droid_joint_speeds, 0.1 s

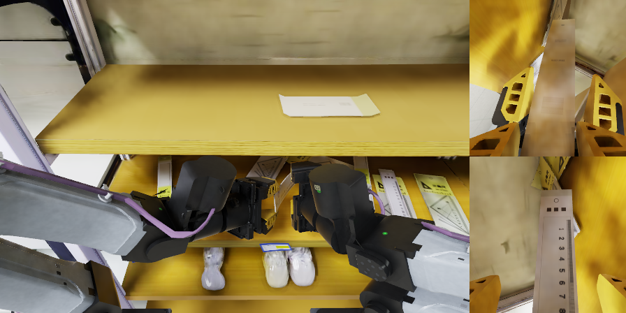R joints 41 39 6 6 27 104, 239 -119 104, 90 19 -39, -39 -5 -92, 66. L joints -59 68 18 28 -4 -116, 188 -62 120, 54 -76 -37, 53 -4 85, 36. Camera -155 6 526, 76 1 -65, 0 -100 -1

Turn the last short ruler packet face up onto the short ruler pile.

[0.10, 0.40, 0.14, 0.06, 0.20, 0.21, 0.27, 0.00, 0.00, 0.00, 0.00, 0.00, 0.00, 0.72]
